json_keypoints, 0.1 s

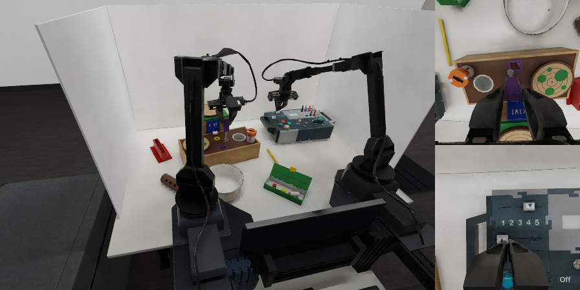R 539 -213 146, 33 0 -94, -5 -100 -2, 0. L 346 123 219, -5 -2 -100, -4 100 -2, 23. Camera -402 323 664, 79 -17 -59, -21 -98 0
{"right": {"points": [499.2, -212.8, 258.7, 539.5, -203.1, 145.7, 538.4, -223.0, 145.3]}, "left": {"points": [351.3, 125.8, 338.6, 345.0, 144.7, 218.3, 346.7, 101.5, 219.2]}}

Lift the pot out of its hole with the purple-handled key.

{"right": {"points": [499.3, -212.8, 258.5, 539.5, -203.0, 145.4, 538.4, -223.0, 145.1]}, "left": {"points": [352.4, 134.0, 327.9, 344.0, 141.6, 208.0, 345.9, 121.7, 208.3]}}
